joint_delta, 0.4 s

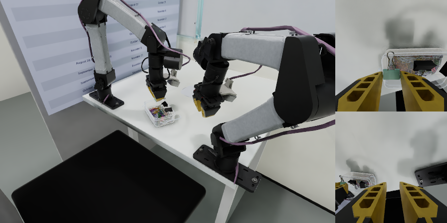R joints 60 52 43 -69 -1 85, 76 -171 107, 8 19 -98, -41 -89 -21, 24. L joints -68 91 60 -60 0 -43, 98 68 64, 0 1 -100, -41 -91 -1, 31. Camera -410 -424 471, 63 53 -56, 65 -76 0

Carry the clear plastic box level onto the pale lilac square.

R673604543556537672499 L498496549447500508511
